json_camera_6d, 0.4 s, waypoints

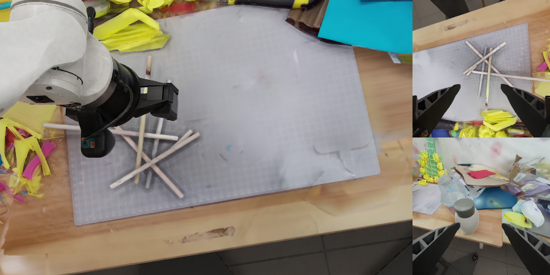R 508 52 648, -20 -61 77, 93 -37 -6, 82. L -89 -33 829, 24 23 94, -97 1 25, 82. Camera 872, -14 -23 -96
{"right": {"position": [0.508, 0.052, 0.648], "rotation": [-0.319, -0.701, -0.638, 0.927, -0.371, -0.055], "gripper": 0.082}, "left": {"position": [-0.089, -0.033, 0.829], "rotation": [-0.048, 0.974, -0.224, -0.969, 0.010, 0.249], "gripper": 0.082}}

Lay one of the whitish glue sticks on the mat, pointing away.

{"right": {"position": [0.508, 0.052, 0.648], "rotation": [-0.319, -0.701, -0.638, 0.927, -0.371, -0.055], "gripper": 0.082}, "left": {"position": [-0.066, 0.014, 0.845], "rotation": [-0.394, 0.862, -0.318, -0.915, -0.339, 0.217], "gripper": 0.082}}
